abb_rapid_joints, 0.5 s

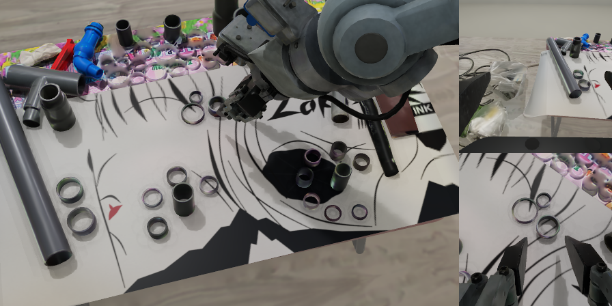R joints 36 53 -92 99 126 -20 37, 581 -97 47, 49 17 -85, 35 -94 1, 38. L joints 101 -63 -72 -135 -39 35 25, 415 320 217, 91 -28 -30, -29 -96 2, 101. Camera 221 154 705, 39 -27 -88, -57 -82 0
T_ROB_R: MoveAbsJ [36.0,52.8,-91.6,99.4,126.2,-20.2,36.9], vmax, fine, tool0;
T_ROB_R: g_MoveTo 37.6;
T_ROB_L: MoveAbsJ [100.8,-62.5,-71.8,-134.8,-39.1,35.0,25.4], vmax, fine, tool0;
T_ROB_L: g_MoveTo 101.4;

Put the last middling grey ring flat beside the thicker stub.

T_ROB_R: MoveAbsJ [35.8,52.8,-91.4,99.0,126.1,-20.3,36.8], vmax, fine, tool0;
T_ROB_R: g_MoveTo 38.8;
